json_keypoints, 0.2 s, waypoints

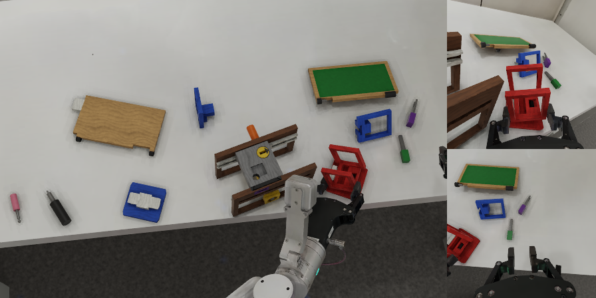R 529 -319 137, 67 8 -74, 12 -99 0, 21. L 523 -151 37, 77 -56 -30, -43 -81 40, 51. Camera 193 89 1060, 38 -5 -92, -12 -99 0
{"right": {"points": [449.0, -328.7, 226.4, 526.3, -298.6, 137.3, 531.3, -339.5, 137.3]}, "left": {"points": [430.6, -83.9, 73.0, 508.1, -179.7, 50.9, 538.7, -122.0, 22.7]}}

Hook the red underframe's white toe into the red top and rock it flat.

{"right": {"points": [449.0, -328.7, 226.3, 526.3, -298.3, 137.2, 531.3, -339.7, 137.2]}, "left": {"points": [427.8, -87.6, 73.1, 515.0, -164.9, 40.6, 528.5, -139.9, 31.3]}}
